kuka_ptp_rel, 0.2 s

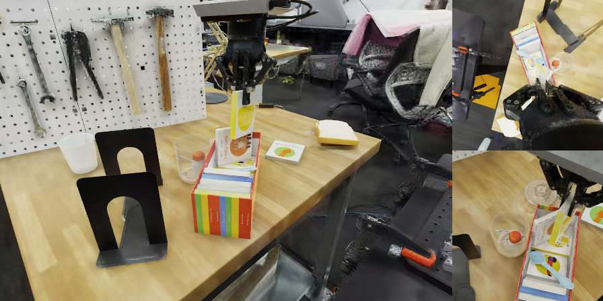R joints 19 12 -8 -129 18 135 69, 506 128 201, -10 18 -98, 96 29 -5, 14. Camera 120 523 382, 65 -58 -49, -67 -74 -1

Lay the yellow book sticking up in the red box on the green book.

PTP_REL {A1 -0.23, A2 0.03, A3 0.19, A4 -0.01, A5 -0.04, A6 0.07, A7 -0.15}
GRIP(0.0)
